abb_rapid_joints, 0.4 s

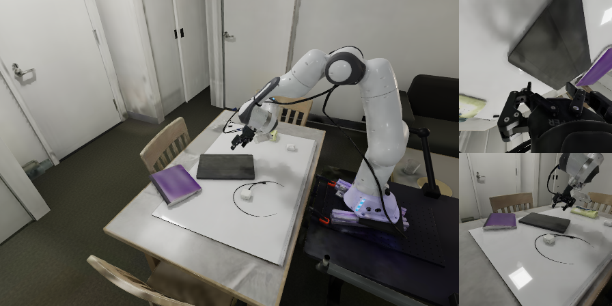R joints -11 28 7 -122 63 173 -45, 642 -83 92, 45 13 -88, 32 90 30, 88. Camera 221 918 884, 34 -72 -61, -91 -42 -1
MoveAbsJ [-11.0,28.4,7.2,-121.6,62.9,172.9,-45.4], vmax, fine, tool0;
g_MoveTo 88.0;

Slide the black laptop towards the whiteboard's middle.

MoveAbsJ [22.7,41.6,-24.1,-110.1,41.6,170.9,-3.4], vmax, fine, tool0;
